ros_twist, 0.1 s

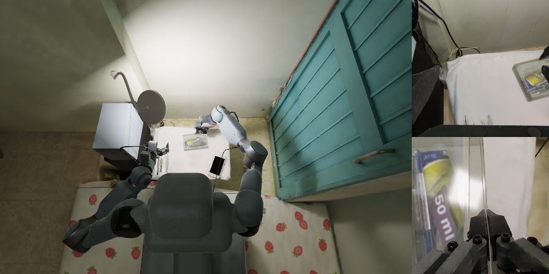R 561 -2 24, -6 49 -87, 99 14 1, 3. L 425 202 234, 81 -13 -56, -15 -99 2, 101. Camera -13 -50 1416, 37 -1 -93, -1 -100 1

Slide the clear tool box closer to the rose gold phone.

right_twist: {linear: {x: -0.091, y: -0.018, z: 0.055}, angular: {x: -0.01, y: -0.02, z: -0.47}}
right_gripper: {position: 0.000}
left_twist: {linear: {x: 0.000, y: 0.000, z: 0.000}, angular: {x: 0.00, y: 0.00, z: 0.00}}
left_gripper: {position: 0.101}
